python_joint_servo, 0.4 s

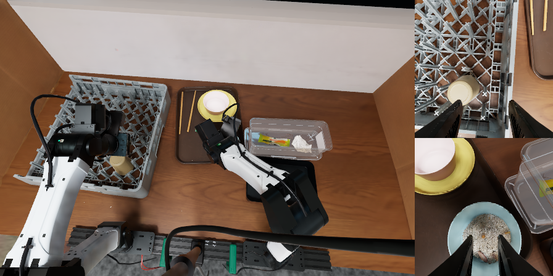R joints 39 103 67 -26 34 49, 384 -74 121, 64 -22 -74, -34 -94 -2, 24. L joints 4 68 64 -59 2 3, 281 271 227, 47 2 -88, 3 -100 -1, 46. Camera 4 -24 849, 46 3 -89, 8 -100 1
right.servo_j([0.676, 1.799, 1.163, -0.462, 0.601, 0.860])
right.gripper.move(0.024)
left.servo_j([0.070, 1.182, 1.120, -1.035, 0.034, 0.058])
left.gripper.move(0.046)

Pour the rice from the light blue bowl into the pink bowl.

right.servo_j([0.697, 1.746, 1.046, -0.540, 0.738, 1.332])
left.servo_j([0.077, 1.181, 1.128, -1.039, 0.053, 0.061])
left.gripper.move(0.045)
